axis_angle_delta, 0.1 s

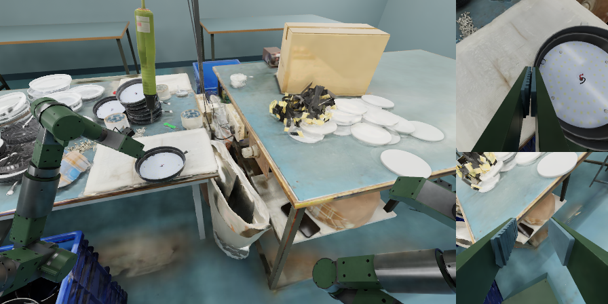R 458 -413 112, 70 -15 -70, -44 -86 -26, 41. L 665 285 76, 51 -28 -82, -45 -89 3, 2. Base. Head 0 40. Camera 135 1 522, 77 0 -64, 1 -100 0

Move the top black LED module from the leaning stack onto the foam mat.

right gripper: 4.0
left position: 0.2 0.0 0.0; rotation: 0.25 -0.64 0.73 0.4; gripper: 0.0
base: 0.0 0.0 0.0
